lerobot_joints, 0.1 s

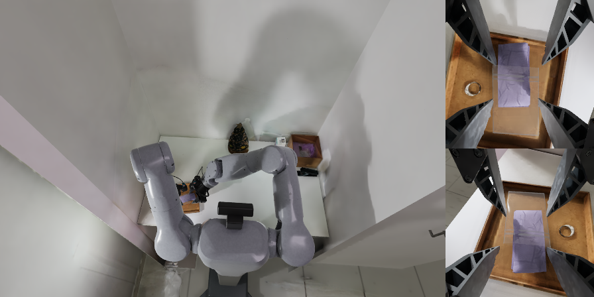R joints -156 97 135 -94 95 3 23, 268 211 45, -21 56 -80, 94 34 -1, 55. L joints 121 80 -64 -133 -88 -19 -15, 250 268 44, 9 -21 -97, -94 -35 -1, 54. Camera -194 25 1187, 56 3 -83, 6 -100 0
{"right_j1.pos": -156.1, "right_j2.pos": 97.2, "right_j3.pos": 135.0, "right_j4.pos": -93.6, "right_j5.pos": 95.4, "right_j6.pos": 3.5, "right_j7.pos": 22.9, "right_grip.pos": 66, "left_j1.pos": 120.7, "left_j2.pos": 80.0, "left_j3.pos": -64.4, "left_j4.pos": -132.6, "left_j5.pos": -88.4, "left_j6.pos": -18.8, "left_j7.pos": -15.4, "left_grip.pos": 65}

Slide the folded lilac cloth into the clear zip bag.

{"right_j1.pos": -156.1, "right_j2.pos": 97.2, "right_j3.pos": 135.0, "right_j4.pos": -93.5, "right_j5.pos": 95.5, "right_j6.pos": 3.6, "right_j7.pos": 23.1, "right_grip.pos": 71, "left_j1.pos": 120.7, "left_j2.pos": 80.0, "left_j3.pos": -64.5, "left_j4.pos": -132.7, "left_j5.pos": -88.4, "left_j6.pos": -18.9, "left_j7.pos": -15.7, "left_grip.pos": 54}
